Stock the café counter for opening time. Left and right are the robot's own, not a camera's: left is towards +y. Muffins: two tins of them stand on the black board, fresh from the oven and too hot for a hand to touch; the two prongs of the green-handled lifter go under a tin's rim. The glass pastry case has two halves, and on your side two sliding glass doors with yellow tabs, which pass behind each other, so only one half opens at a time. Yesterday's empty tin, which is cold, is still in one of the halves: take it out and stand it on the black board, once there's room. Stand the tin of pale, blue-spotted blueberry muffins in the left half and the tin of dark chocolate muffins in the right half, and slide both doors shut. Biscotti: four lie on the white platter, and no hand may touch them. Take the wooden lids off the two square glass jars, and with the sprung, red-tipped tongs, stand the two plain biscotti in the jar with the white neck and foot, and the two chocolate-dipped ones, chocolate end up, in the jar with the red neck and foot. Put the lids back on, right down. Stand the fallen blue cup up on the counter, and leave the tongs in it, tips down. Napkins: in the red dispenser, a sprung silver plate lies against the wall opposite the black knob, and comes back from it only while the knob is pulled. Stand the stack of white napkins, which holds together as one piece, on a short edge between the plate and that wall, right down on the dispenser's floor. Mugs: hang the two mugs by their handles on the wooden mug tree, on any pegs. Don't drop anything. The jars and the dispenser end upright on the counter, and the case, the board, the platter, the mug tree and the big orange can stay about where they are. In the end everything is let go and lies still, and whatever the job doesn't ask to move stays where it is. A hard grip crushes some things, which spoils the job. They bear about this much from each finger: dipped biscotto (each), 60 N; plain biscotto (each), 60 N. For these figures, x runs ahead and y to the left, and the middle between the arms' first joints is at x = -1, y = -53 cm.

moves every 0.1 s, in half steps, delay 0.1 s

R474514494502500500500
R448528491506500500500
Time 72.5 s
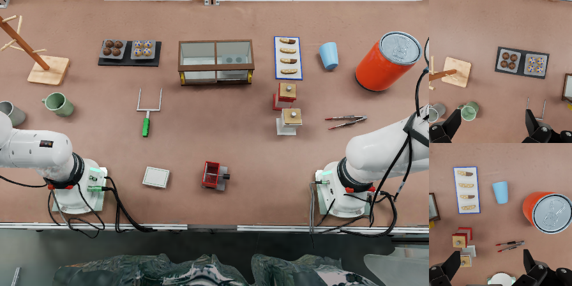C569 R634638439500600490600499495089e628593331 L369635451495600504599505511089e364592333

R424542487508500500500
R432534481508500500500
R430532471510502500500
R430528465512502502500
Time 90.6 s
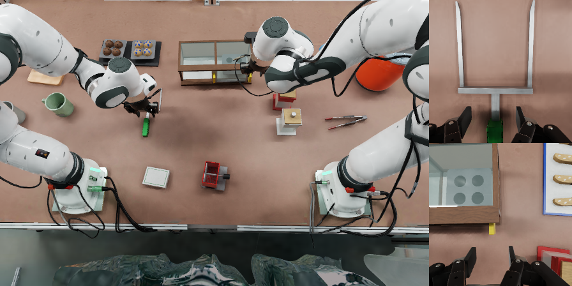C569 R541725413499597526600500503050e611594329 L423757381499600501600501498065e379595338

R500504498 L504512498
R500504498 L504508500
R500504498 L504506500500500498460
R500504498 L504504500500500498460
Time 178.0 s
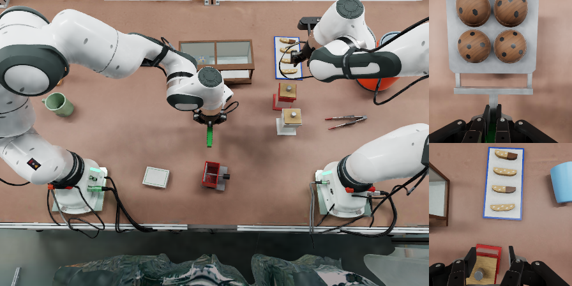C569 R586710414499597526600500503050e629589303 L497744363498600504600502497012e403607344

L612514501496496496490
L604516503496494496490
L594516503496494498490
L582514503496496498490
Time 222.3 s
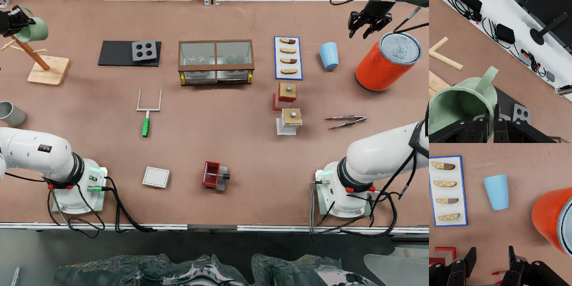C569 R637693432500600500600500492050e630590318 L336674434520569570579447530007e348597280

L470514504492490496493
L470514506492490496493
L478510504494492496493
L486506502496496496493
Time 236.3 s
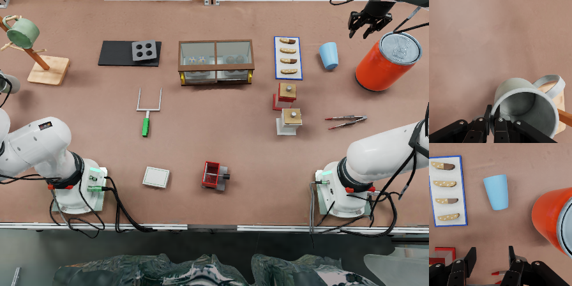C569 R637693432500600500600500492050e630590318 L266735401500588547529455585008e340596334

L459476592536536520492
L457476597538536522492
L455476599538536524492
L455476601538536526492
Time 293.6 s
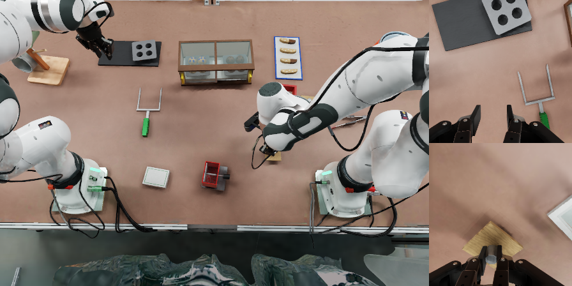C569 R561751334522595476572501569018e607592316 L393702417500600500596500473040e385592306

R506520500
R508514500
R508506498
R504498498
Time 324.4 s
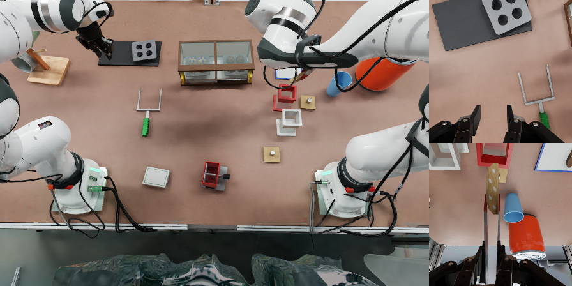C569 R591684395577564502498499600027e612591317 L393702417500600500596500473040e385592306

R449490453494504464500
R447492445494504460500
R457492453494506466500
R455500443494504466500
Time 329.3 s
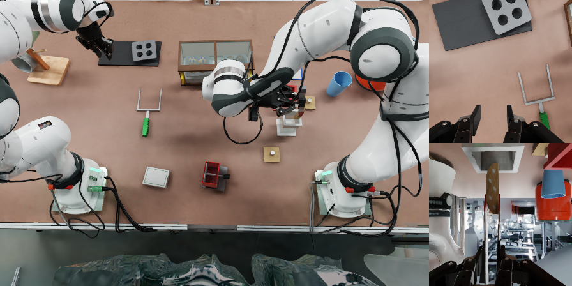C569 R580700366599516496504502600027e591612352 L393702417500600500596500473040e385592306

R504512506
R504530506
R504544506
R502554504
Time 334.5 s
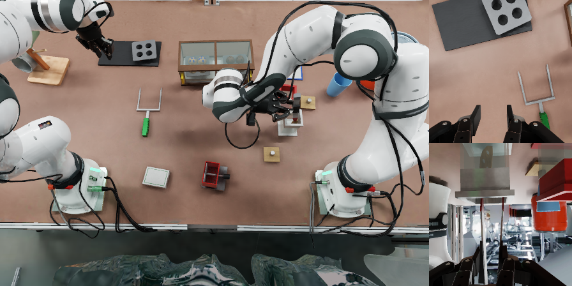C569 R579713369598517498502499600033e588618356 L393702417500600500596500473040e385592306

R519418582498502526500
R525436596500502532500
R527456598500500536500
R523472568498498526500
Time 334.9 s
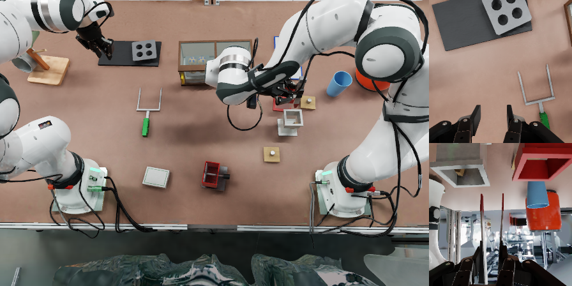C569 R580702382595532496505498600033e596608350 L393702417500600500596500473040e385592306

R535482562498496528500
R543488559500494532500
R543490555500494530500
R551484563502494534500
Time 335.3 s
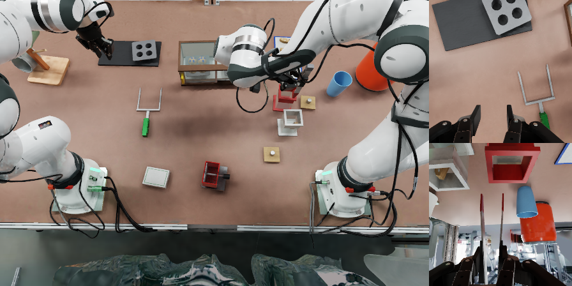C569 R584702390589545495506499600033e603603345 L393702417500600500596500473040e385592306

R553484569502494538500
R547486563502494534500
R547490567502496536500
R543494569502498536500
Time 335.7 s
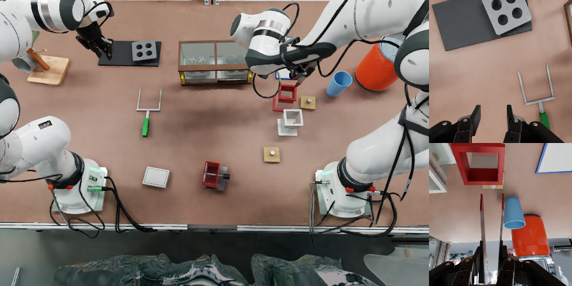C569 R590702402580560498505497600033e610597338 L393702417500600500596500473040e385592306

R535500568500500538500
R533504570498502538500
R531506574498502540500
R529508574498500540500
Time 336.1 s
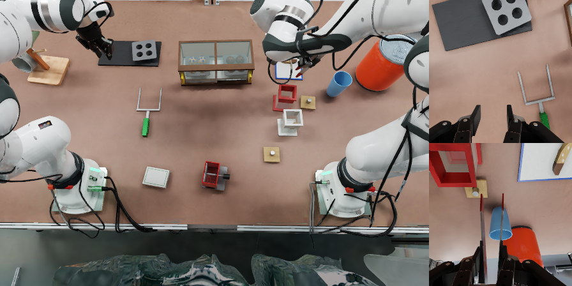C569 R596704413568573499506496600033e614595334 L393702417500600500596500473040e385592306

R527512576500500540500
R527514578500500540500
R525514578500500540500
R525518580500500540500
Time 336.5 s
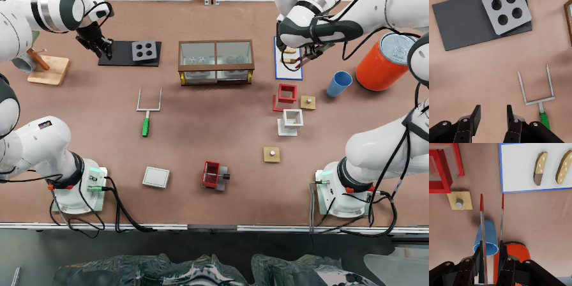C569 R601708426553585499508496600033e618594335 L393702417500600500596500473040e385592306

R523522582500500540500
R519528586500502540500
R509524564498500530500
R505530570496500530500
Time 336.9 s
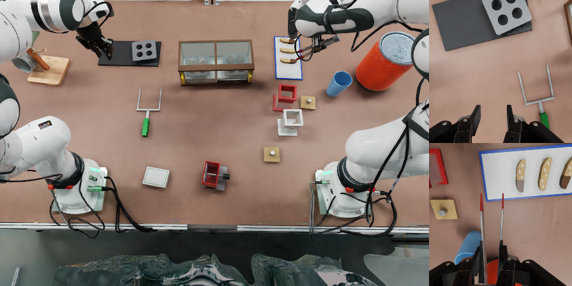C569 R607711436537593501510495599033e622595337 L393702417500600500596500473040e385592306

R503536578496500534500
R507542592496500538500
R507536580498500532500
R511542582498500532500
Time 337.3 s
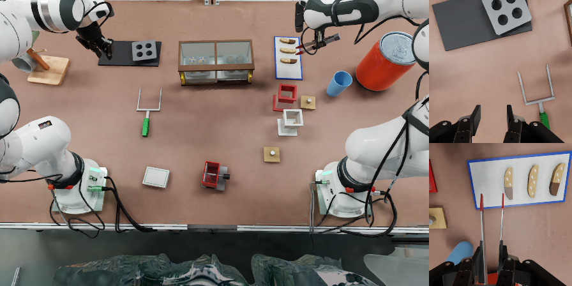C569 R609716444524597501511496599033e625597342 L393702417500600500596500473040e385592306

R507548584498500534500
R509552590498500536500
R509544580498498530500
R509552578498498528500
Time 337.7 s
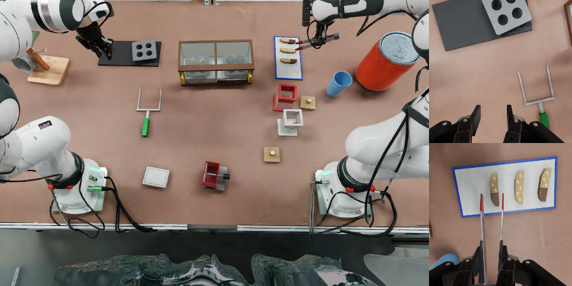C569 R612722453510599501513498599033e630601349 L393702417500600500596500473040e385592306

R505556572498498526500
R501556568500498524500
R501554562500498522500
R499540550500498518500
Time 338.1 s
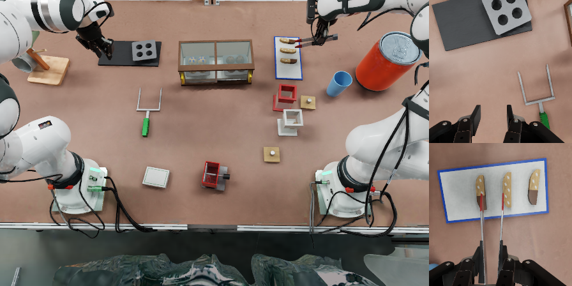C569 R615729461499600501513499599033e635606357 L393702417500600500596500473040e385592306

R496534538500498512500
R494530530500498510500
R492526524500498508500
R494526522500498506500
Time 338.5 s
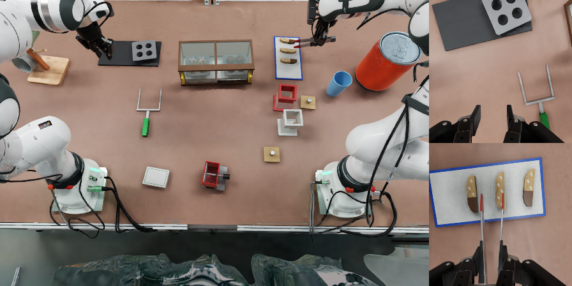C569 R615735464495600501514500599033e638610361 L393702417500600500596500473040e385592306

R496526520500498506500
R496526522500496506500
R496526520
R496526520
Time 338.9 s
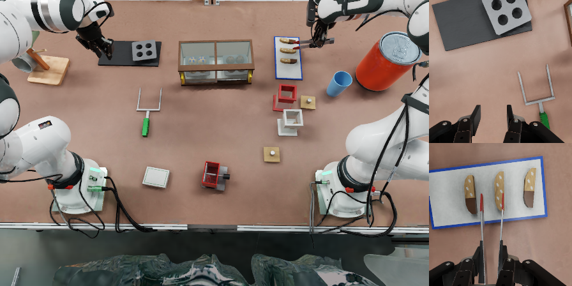C569 R615737464494600501514500599033e638611362 L393702417500600500596500473040e385592306

R496520520
R496514520
R496510520
R496506520
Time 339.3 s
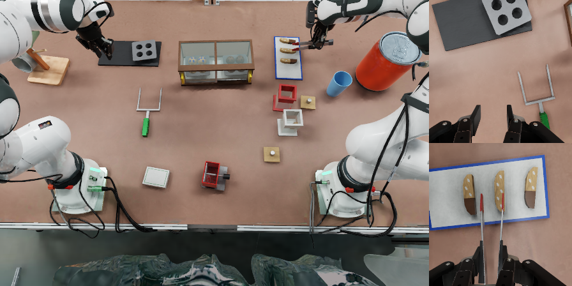C569 R615739464493600501514500599033e638612363 L393702417500600500596500473040e385592306

R496506518
R496506512
R496504506
hold
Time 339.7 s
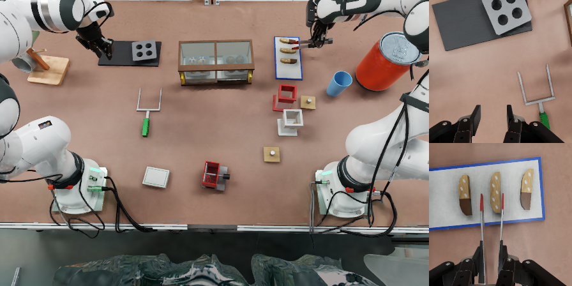C569 R615740467492600501512500599033e638614365 L393702417500600500596500473040e385592306

hold
R502496496
R502496496
R502496494
R502496494
R502496494
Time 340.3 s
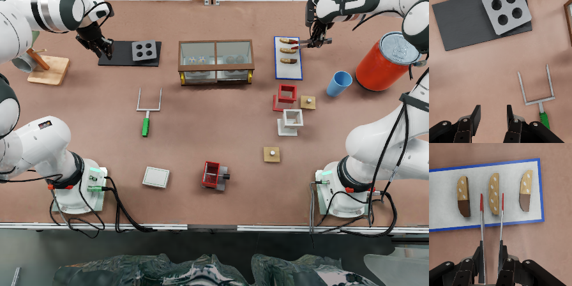C569 R614741467492600501512500599033e638614365 L393702417500600500596500473040e385592306

R502496496
R502496496
R502496498
R502496498
R502496498
R502496498
R502496498
R502496498
R502496498
R500498498
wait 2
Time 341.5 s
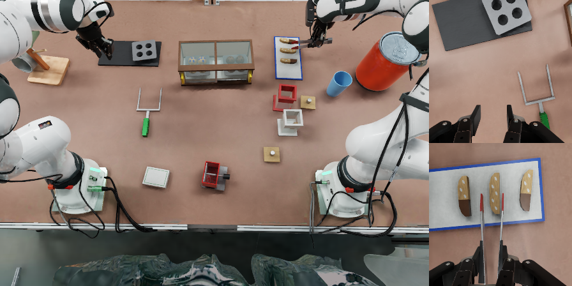C569 R615740467492600501512500599032e638614365 L393702417500600500596500473040e385592306

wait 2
R500508496500502498500
R502516496
R502524496498502496500
R502530498
R502534502500504494500
R500538504500504494500
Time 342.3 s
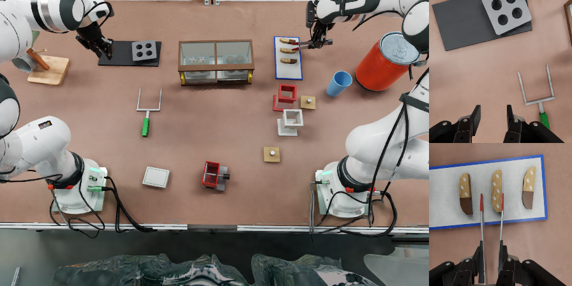C569 R615741466493600500512501599032e638614365 L393702417500600500596500473040e385592306

R498534508502504496500
R496530510
R496526514
R496524514
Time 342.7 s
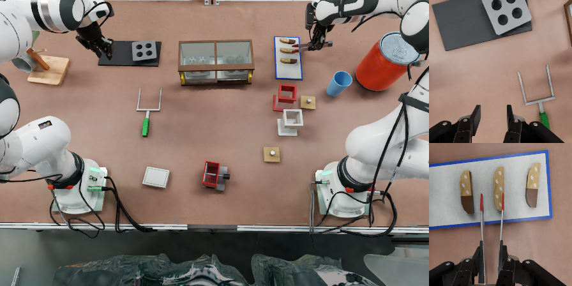C569 R616743465493600499513502599032e637614366 L393702417500600500596500473040e385592306

R496524516
R496524516
R496522512
R498516510
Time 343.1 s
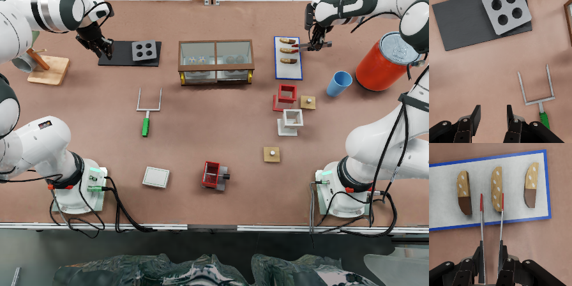C569 R615744466494600500514501599032e637615366 L393702417500600500596500473040e385592306

R500508508
R502500508
R504500508
R502506506
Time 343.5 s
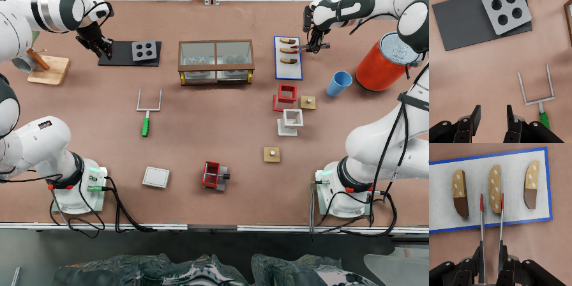C569 R615747466494600501514500599032e637616368 L393702417500600500596500473040e385592306

R500512502
R498518500
R498520500
R500520502
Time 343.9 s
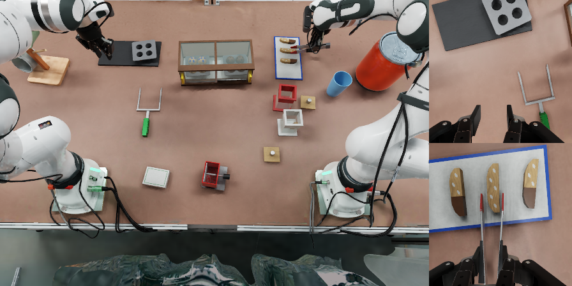C569 R615748467495600501514500599032e637617368 L393702417500600500596500473040e385592306

R500514502
R500506502
hold
hold
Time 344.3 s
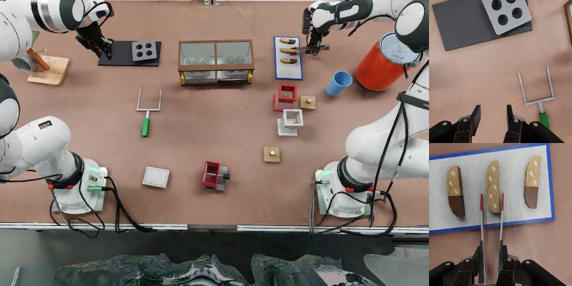C569 R615750467494600501514500599032e637618369 L393702417500600500596500473040e385592306

R500498502500500500493
R500500500500500500493
R500500500500500500493
hold
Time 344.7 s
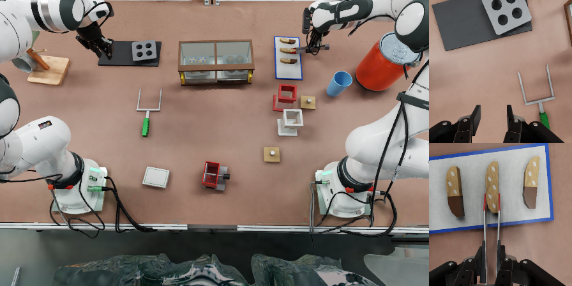C569 R615750467494600501514500599027e637618369 L393702417500600500596500473040e385592306

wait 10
R498472498
R498442496498500498500
R492408476498498490500
R485378450498498482500
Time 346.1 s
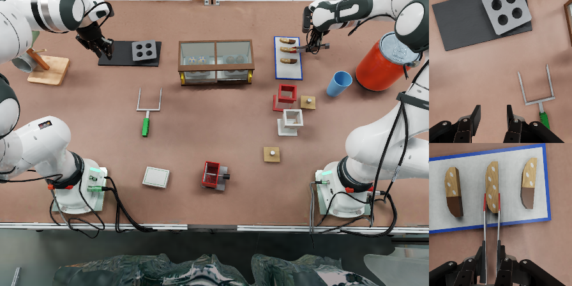C569 R615747468495600501514500599027e636616367 L393702417500600500596500473040e385592306

R473362416498498472500
R469356386498498464500
R479394396498498470500
R485402384498498466500
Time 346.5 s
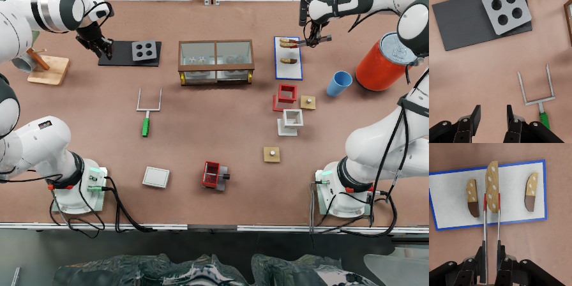C569 R610732462506600501513499599027e631609360 L393702417500600500596500473040e385592306

R491408376498498462500
R488406364495498456500
R478398354497496454500
R472394348497496452500
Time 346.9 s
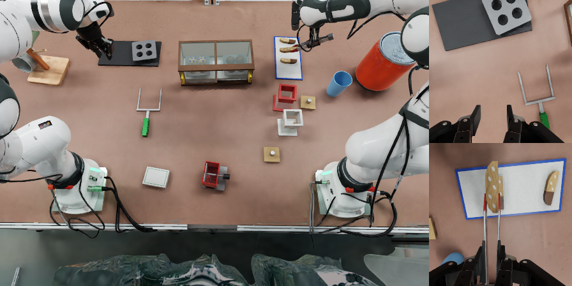C569 R605720448525597499512498599027e624600348 L393702417500600500596500473040e385592306

R485420384500496464500
R489422384500496464500
R497434394498496466500
R495440394498498464500
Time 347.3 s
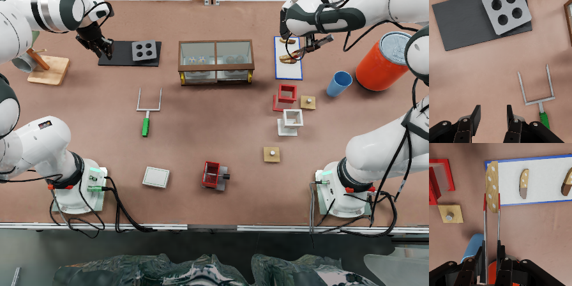C569 R599708432543590499509497600027e618595336 L393702417500600500596500473040e385592306

R489440396498498464500
R495454418500498472500
R495454418498496472500
R497454414498496470500
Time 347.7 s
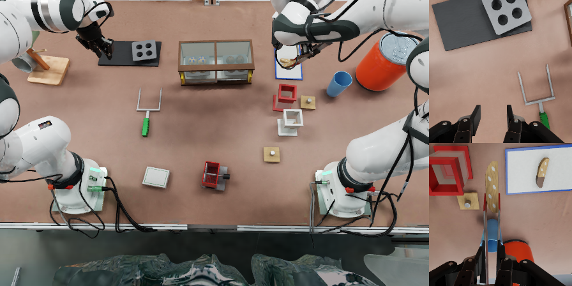C569 R594701419558582498508497600027e615593331 L393702417500600500596500473040e385592306

R495450404498496466500
R497458420498498474500
R491456420500496472500
R491456418498496468500
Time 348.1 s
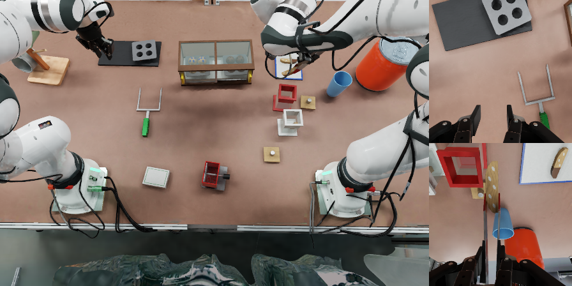C569 R591697410567574498506497600027e613593329 L393702417500600500596500473040e385592306

R487452410498496464500
R473454408496496462500
R461460410496496460500
R459470426494498462500
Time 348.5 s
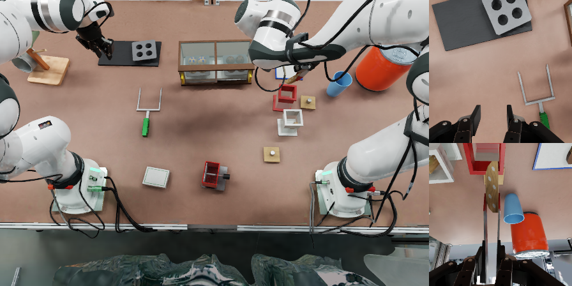C569 R588690395580559499504496600027e609594328 L393702417500600500596500473040e385592306

R459482426492500462500
R461490424492500462500
R465494422490502462500
R473498418492500466500
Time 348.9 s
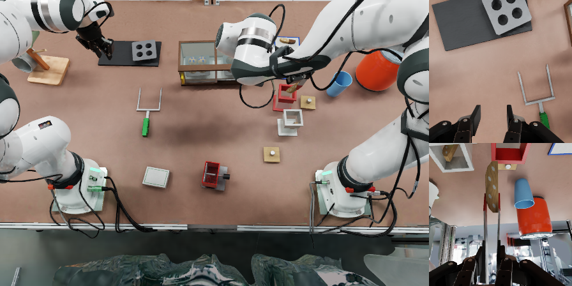C569 R582687384590544499503496600027e604597332 L393702417500600500596500473040e385592306

R483502422492500472500
R491502426492502476500
R497500432492504480500
R499498436490506484500
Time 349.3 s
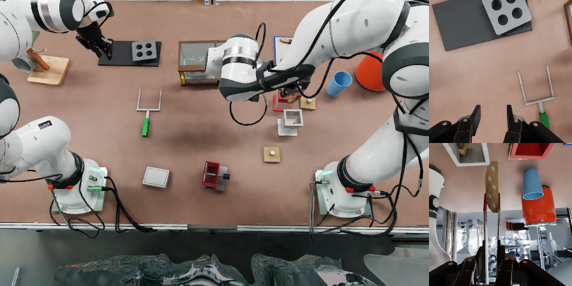C569 R579688376594533501500496600027e599600337 L393702417500600500596500473040e385592306

R501498446490506488500
R503504456492506492500
R504508464492506494500
R506510468492506496500
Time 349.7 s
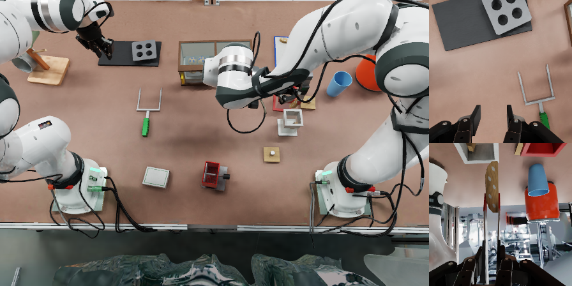C569 R578689372596528501500497600027e596601338 L393702417500600500596500473040e385592306

R506514468492506496500
R506516468492506496500
R506518468492506496500
R506514470492506498500
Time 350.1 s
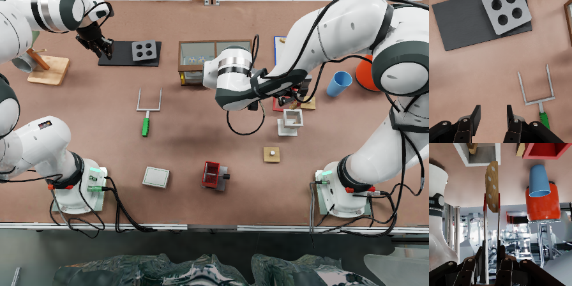C569 R578692371596527501500497600027e595602339 L393702417500600500596500473040e385592306

R506508472492506498500
R506504474492506498500
R506502474492506500500
R506500474492504500500
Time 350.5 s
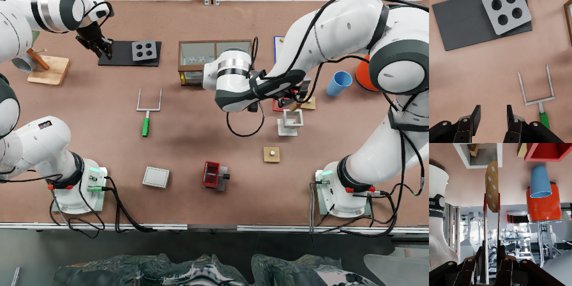C569 R578693371596526500500497600027e595603340 L393702417500600500596500473040e385592306

R506500474492504500500
R506498480494504500500
R506498486
R506496492
